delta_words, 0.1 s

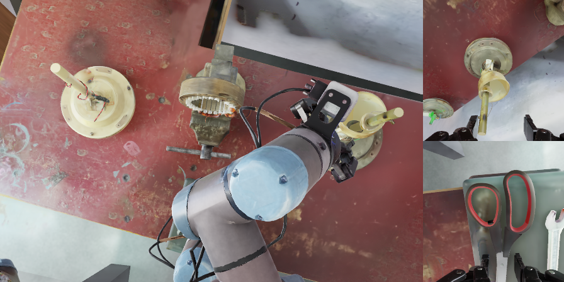R 6 982 -39, 11 95 28, -94 1 35, 35. L 217 659 128, 53 77 36, -52 -5 85, 61. Camera 1058, 0 99 16, 100 0 0

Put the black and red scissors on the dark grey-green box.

R up 21 away 2 tipaway 0 open 1 L left 107 down 16 near 17 tipnear 2 ccw 10 tipleft 1 open 1
